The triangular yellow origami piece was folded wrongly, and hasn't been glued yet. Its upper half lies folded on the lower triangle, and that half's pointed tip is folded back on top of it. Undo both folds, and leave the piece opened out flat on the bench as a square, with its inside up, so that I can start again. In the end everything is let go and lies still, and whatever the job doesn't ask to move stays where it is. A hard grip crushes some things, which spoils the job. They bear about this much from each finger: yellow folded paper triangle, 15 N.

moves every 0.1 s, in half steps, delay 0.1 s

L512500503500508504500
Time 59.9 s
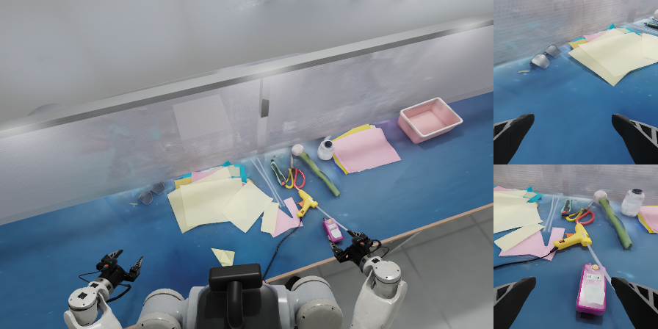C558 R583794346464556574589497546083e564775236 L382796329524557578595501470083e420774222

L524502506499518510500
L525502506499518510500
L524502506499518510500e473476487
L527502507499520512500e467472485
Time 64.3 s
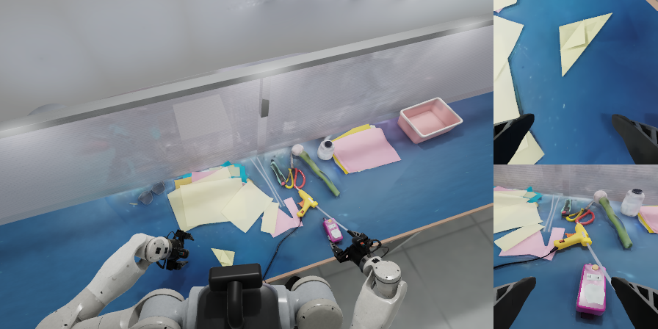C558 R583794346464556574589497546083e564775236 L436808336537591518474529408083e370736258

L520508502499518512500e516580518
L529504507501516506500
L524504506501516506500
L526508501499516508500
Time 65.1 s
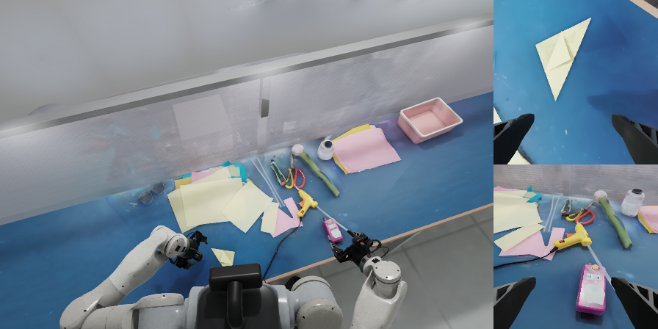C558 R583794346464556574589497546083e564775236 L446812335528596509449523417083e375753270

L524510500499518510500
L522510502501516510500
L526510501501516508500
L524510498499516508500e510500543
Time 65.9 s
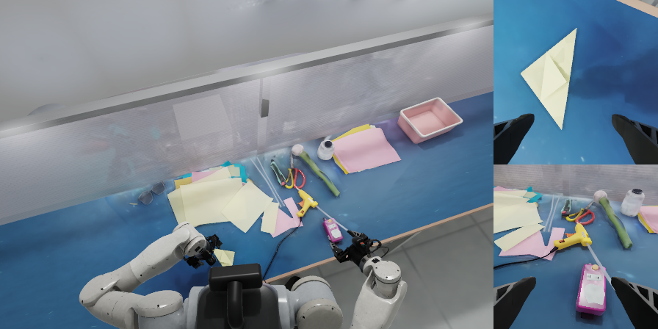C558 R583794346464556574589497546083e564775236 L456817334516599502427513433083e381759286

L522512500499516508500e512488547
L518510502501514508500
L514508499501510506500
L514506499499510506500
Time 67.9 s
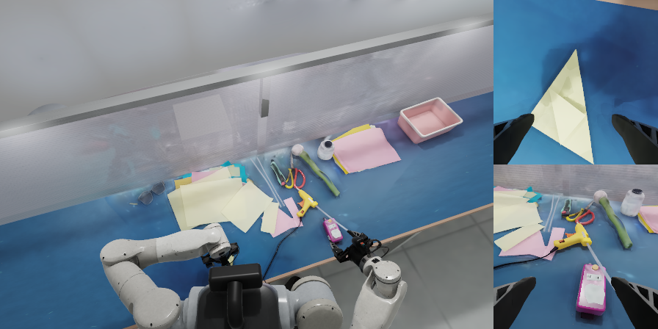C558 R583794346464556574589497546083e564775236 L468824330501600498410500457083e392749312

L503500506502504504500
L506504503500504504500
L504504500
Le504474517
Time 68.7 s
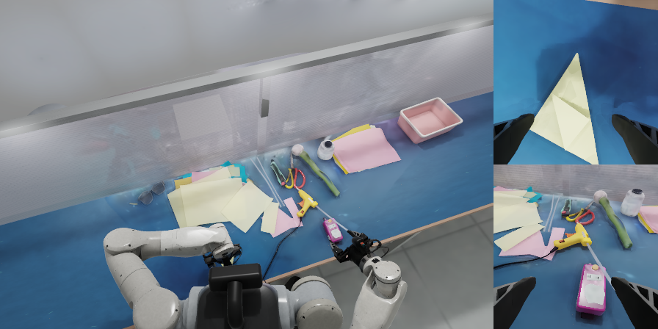C558 R583794346464556574589497546083e564775236 L469824331498600498409498459083e394742318

hold
hold
Le503472514
Le510446525
L498496504e513434529
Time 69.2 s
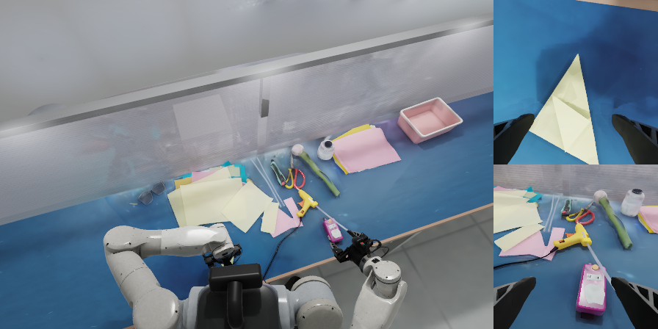C558 R583794346464556574589497546083e564775236 L470824331498600498409498459083e395739320

Le519432528
L496500502e523424530
L494500501e529416529
L491500505e528426523
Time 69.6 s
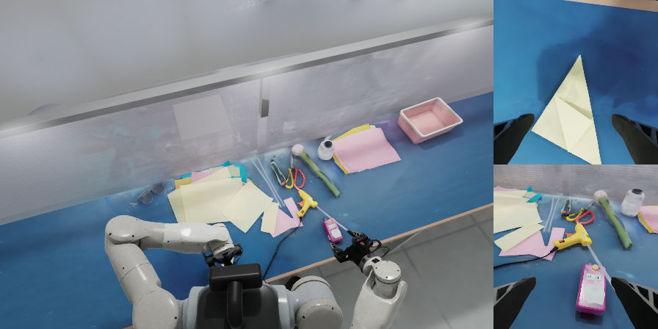C558 R583794346464556574589497546083e564775236 L470824331499600498408498460083e398729324

L489500505
L492500503
L496500502
hold
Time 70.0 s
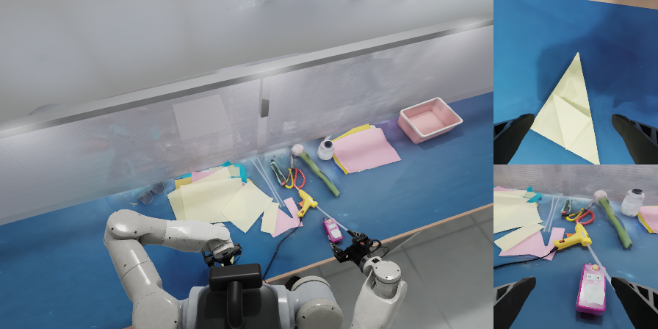C558 R583794346464556574589497546083e564775236 L470824331498600498409498460083e400723326

hold
hold
hold
L498504502500500500467
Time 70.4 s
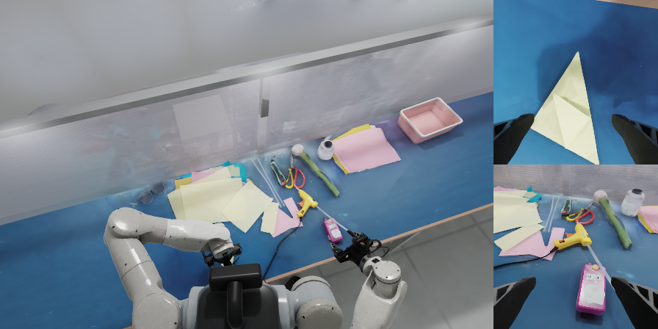C558 R583794346464556574589497546083e564775236 L469824331498600498409498459083e401721327

L496506502500500500467
L496508504500500500480
L496508504
L496508504
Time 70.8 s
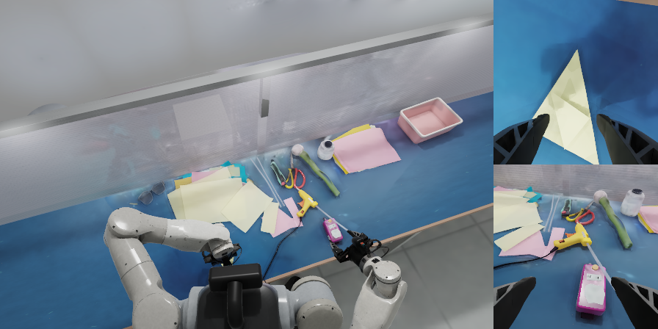C558 R583794346464556574589497546083e564775236 L469825332498600499409498459050e401721327

L496508502
L496510504
L496510504
L496506502
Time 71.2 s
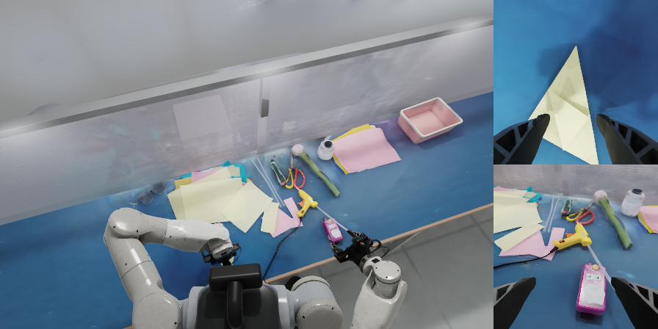C558 R583794346464556574589497546083e564775236 L468826332498600499409498459050e401722327

L498506500
L500510500
L500510500
L500508500
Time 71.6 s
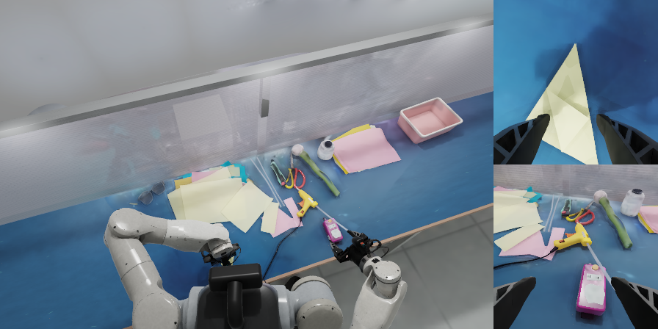C558 R583794346464556574589497546083e564775236 L468827332498600498409498459050e401722327

L500506500
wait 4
L502502498
hold
hold
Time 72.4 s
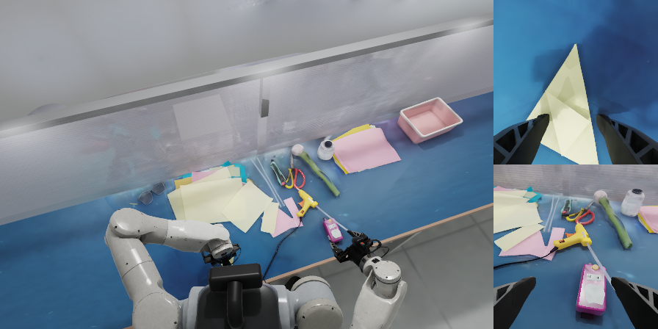C558 R583794346464556574589497546083e564775236 L468828332498600498409498459050e401723327

L500502500
hold
L500502500
L500502500
hold
L500504500
hold
hold
hold
L500502500
hold
L500504500
L500500500
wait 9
L500500500500500500485
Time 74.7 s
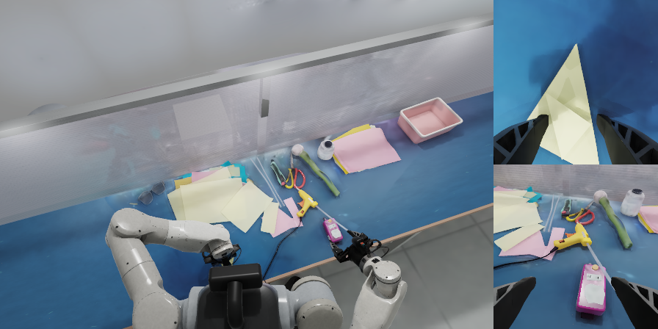C558 R583794346464556574589497546083e564775236 L468829332498600498409498459050e402724327

L500500500500500500485
L500500500500500500491
hold
L500498500495500506500
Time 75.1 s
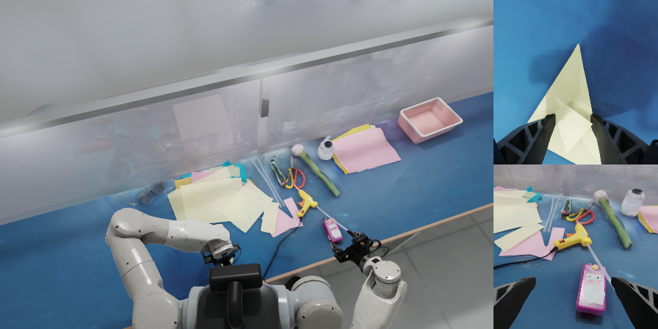C558 R583794346464556574589497546083e564775236 L468829332498600498409498459036e402724328

L500496500491500513500
L500494502486500523500
L502492504481500528500
L503490506479500528500
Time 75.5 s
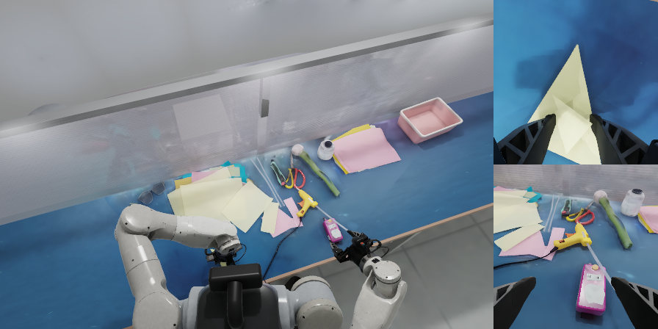C558 R583794346464556574589497546083e564775236 L468828332485598490410483460036e409724331

L505492507479500528500
L505494507488498517511
L505496507498498504511e527474507
L498494500499504486507e486464497
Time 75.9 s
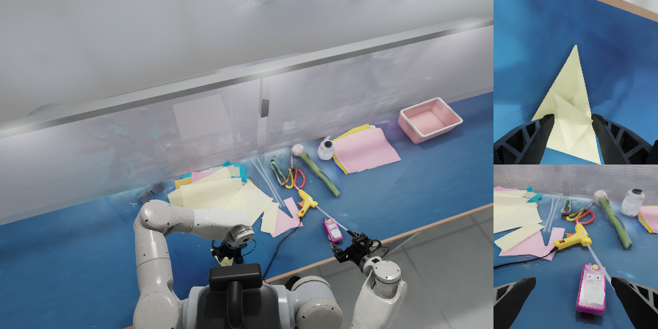C558 R583794346464556574589497546083e564775236 L469827332471593478414464463044e419723335

L496494502502510474500
L490494495501510470500
L495494491499512468500
L496494496500508480500
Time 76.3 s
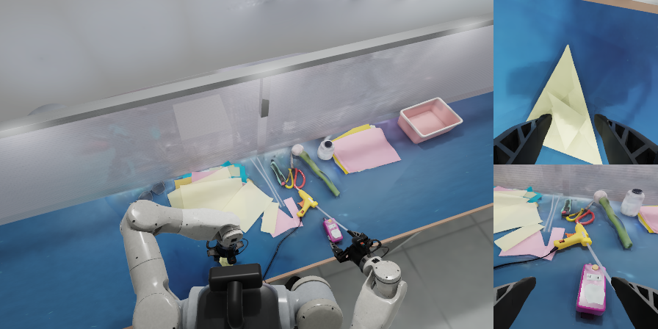C558 R583794346464556574589497546083e564775236 L468826332487597480407482468046e411719332

L498494496500506480500
L500494496501510470500
L494496497500506478500
L497496494500508476500
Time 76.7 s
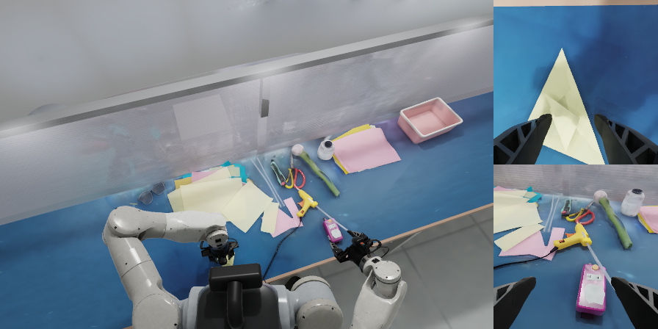C558 R583794346464556574589497546083e564775236 L467826331503598481404498473046e400719326

L498494498501512466500
L494496495500506480500
L498498498500506480500
L500496498501510468500
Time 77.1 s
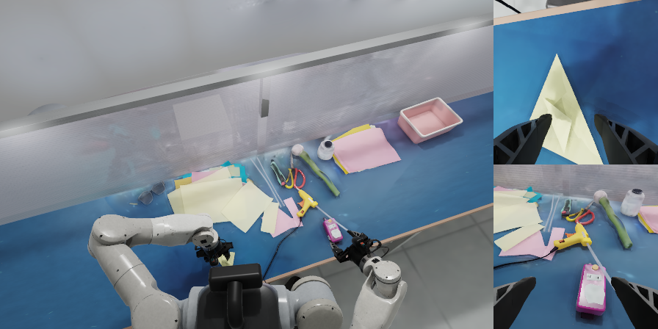C558 R583794346464556574589497546083e564775236 L467825331520596481403516480046e391720319

L492500495499510464500
L494500495499510464500
L496502498499510466486
L496502498499510466486
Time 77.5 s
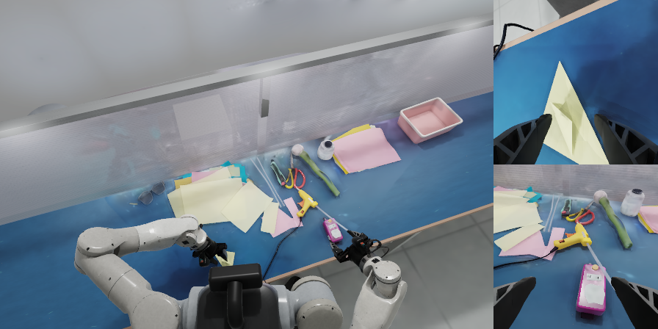C558 R583794346464556574589497546083e564775236 L467825330543588478410541488043e383723310

L496500500501508470493
L494502501500506476500
L498500502499504488500
L498500504
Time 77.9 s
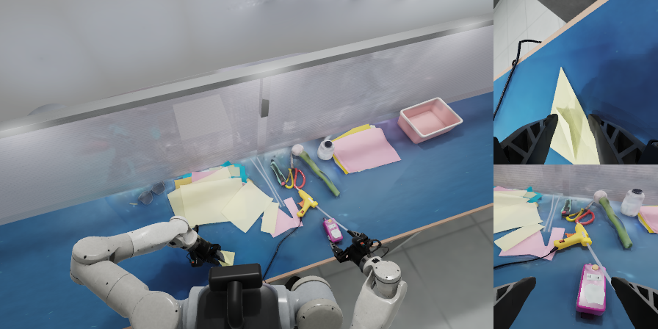C558 R583794346464556574589497546083e564775236 L466825329558578475419558493033e379727306

L502498502
hold
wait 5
L506498505
L511498509500498500500
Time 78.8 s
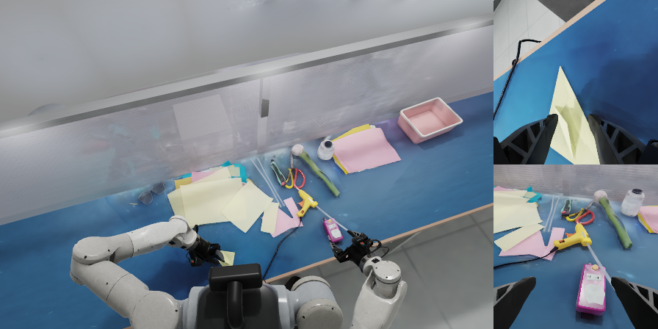C558 R583794346464556574589497546083e564775236 L466825330558577475419559493033e379727306

L515500509
L514502505
L514502503
L514500503
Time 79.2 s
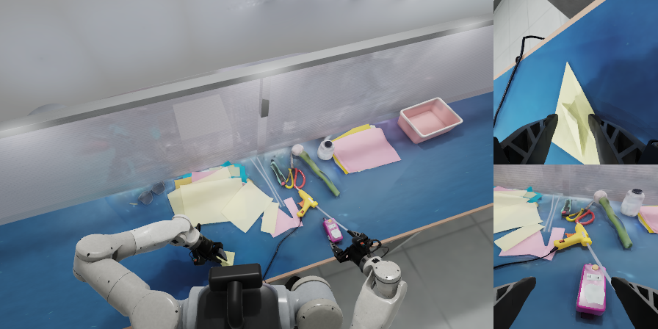C558 R583794346464556574589497546083e564775236 L469825331558577475419559493033e381727308

L514498503
L514498503
L514498505500494500500
L512498505498488500500
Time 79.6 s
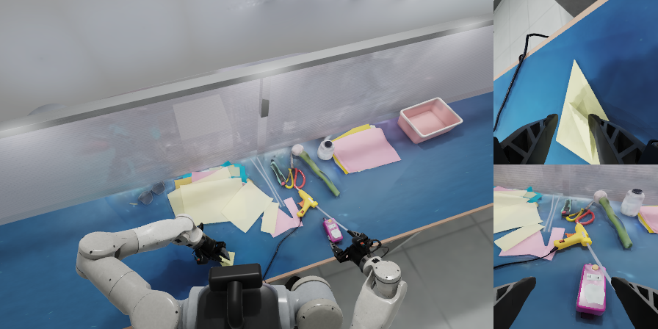C558 R583794346464556574589497546083e564775236 L472825332558577476419558492033e382728309

L512496503496482502500
L512496503494478501500
L512494503492474501500
L509494507492470501500
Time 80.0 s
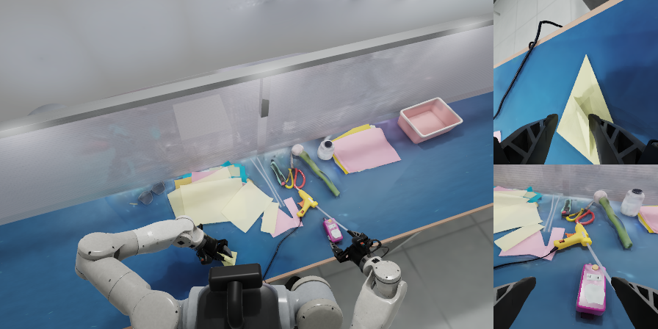C558 R583794346464556574589497546083e564775236 L474824334561577482421557478033e382728309

L510496505492470499500
L508496503490470499500
L506496501490474499500
L506496503492476497500
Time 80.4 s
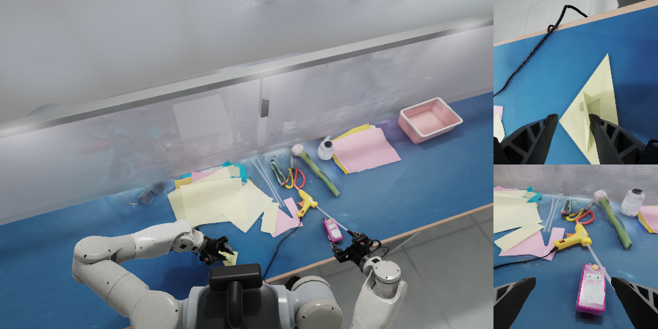C558 R583794346464556574589497546083e564775236 L476823335564576491428555457033e380728306

L496504496496486498473
L485512485498496500473
L485514485498500500486
L495504491
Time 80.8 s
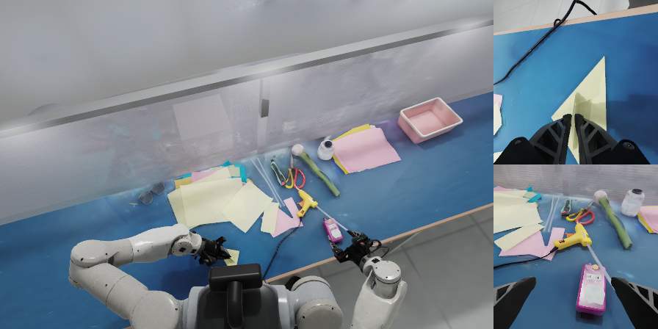C558 R583794346464556574589497546083e564775236 L475824334565576494433554450003e378729303

L496498498
L498488500
L500478502
L506464505
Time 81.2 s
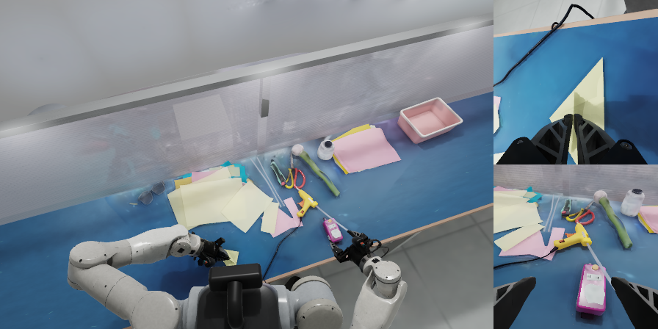C558 R583794346464556574589497546083e564775236 L474823333565575493433554450002e377728302

L509454507
L515450509
L517450514
L515452513
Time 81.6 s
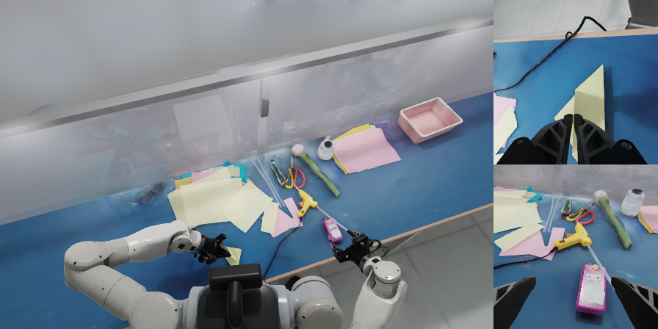C558 R583794346464556574589497546083e564775236 L476815335565575493433554449002e377725301

L515456511
L513464509
L509468507
L506478505
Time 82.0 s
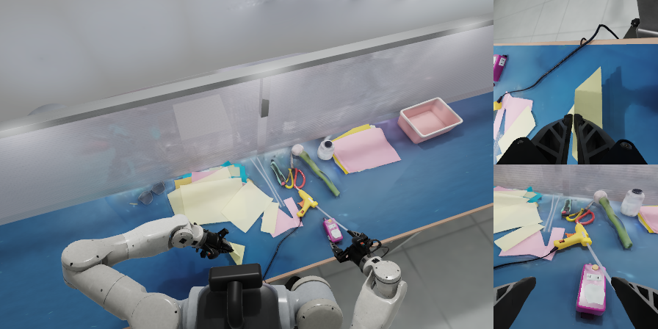C558 R583794346464556574589497546083e564775236 L479807337566575493433554450002e377722302

L504484504
L502492502
L500496502
L500498500
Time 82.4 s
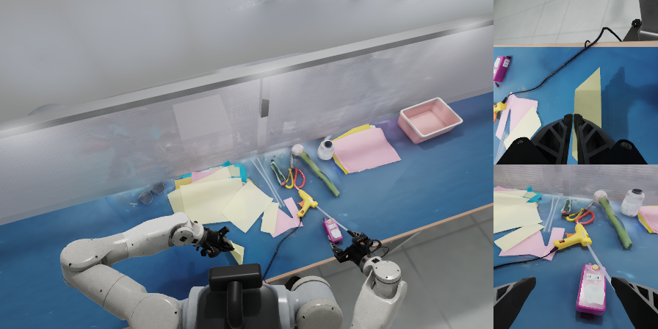C558 R583794346464556574589497546083e564775236 L479804337566575493433554450002e377721302

hold
hold
hold
hold
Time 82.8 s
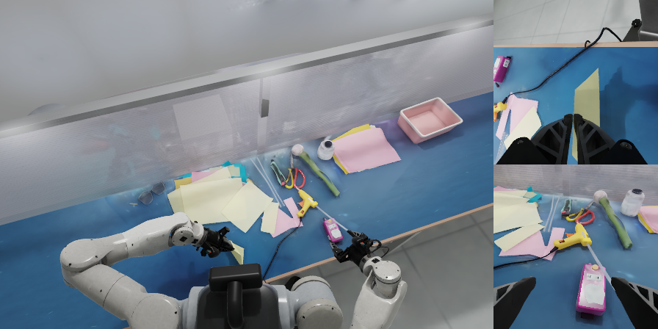C558 R583794346464556574589497546083e564775236 L479804337566575493433554450002e377721302

hold
hold
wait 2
L493504493
L483508488
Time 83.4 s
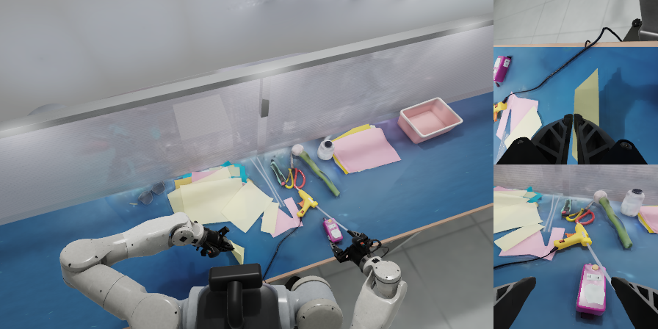C558 R583794346464556574589497546083e564775236 L479804337566575494433554450002e376721301

L479512484
L481516484
L484518482
L489512485
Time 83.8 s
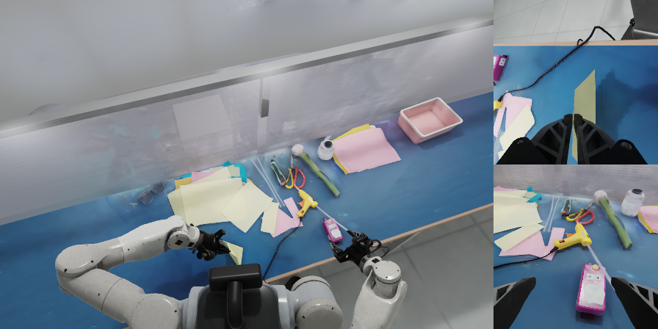C558 R583794346464556574589497546083e564775236 L475806335565575494433554450002e374722297

L489514487
L487520487
L483524484
L489516489
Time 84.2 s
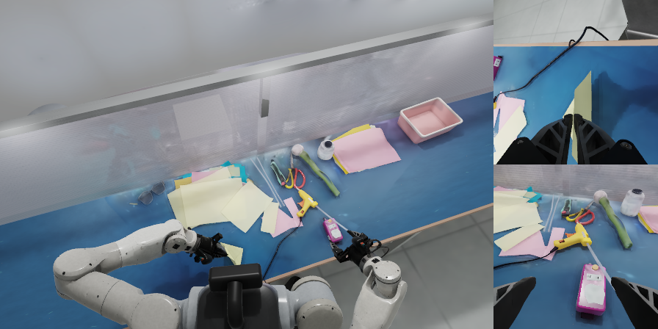C558 R583794346464556574589497546083e564775236 L472810332565575494433555450002e373723295

L491518491
L489522491
L487522489
L487518489
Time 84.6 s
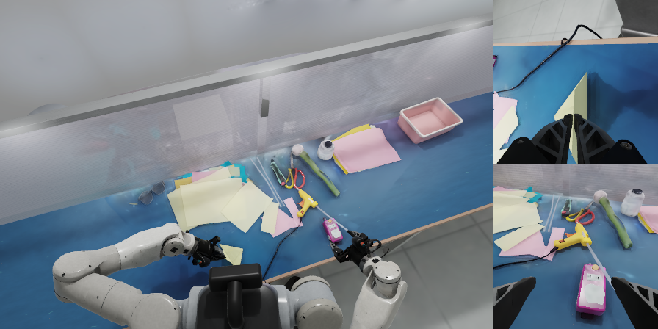C558 R583794346464556574589497546083e564775236 L470813331565575494433555450002e373724293

L485518487
L485516489
L487512489
L487514491492500515540
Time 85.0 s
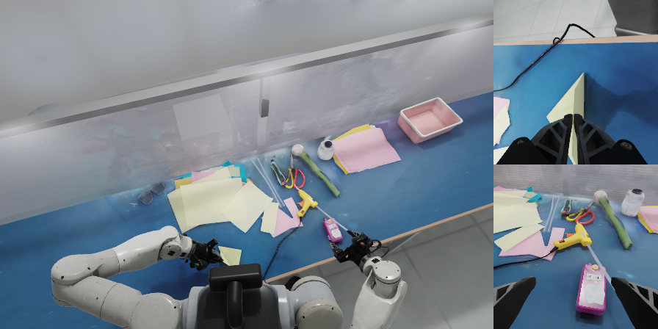C558 R583794346464556574589497546083e564775236 L468815329566575494433555450002e372724292

L485518491483498529540
L489512491483500529534
L487510491486500525515
L487508493488500519505
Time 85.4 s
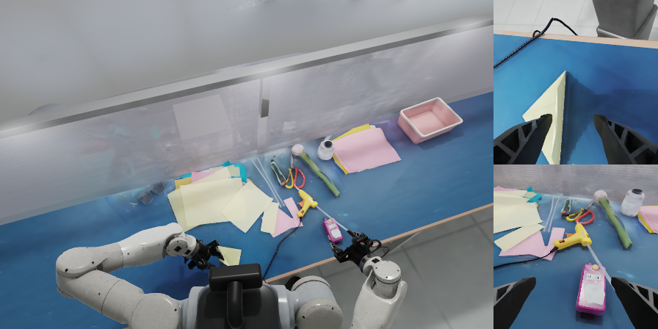C558 R583794346464556574589497546083e564775236 L464819326551585485425535444047e374723297

L488510495490500521500
L490514497488500523500
L494512497488500519500
L494514501490498519500
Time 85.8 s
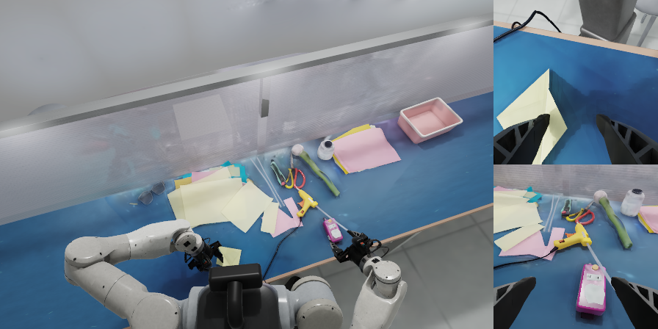C558 R583794346464556574589497546083e564775236 L462821324537590477421518442049e379722305

L498512502490500517500
L500512502492500515500
L498512502492500515500
L498508498495500508500
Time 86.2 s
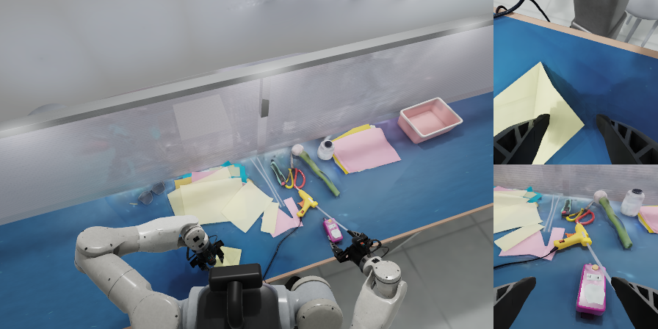C558 R583794346464556574589497546083e564775236 L461824324524592470420502441049e384721312

L500508502497500506500
L500510500495500508500
L500510498493500507500
L498510500495500508500
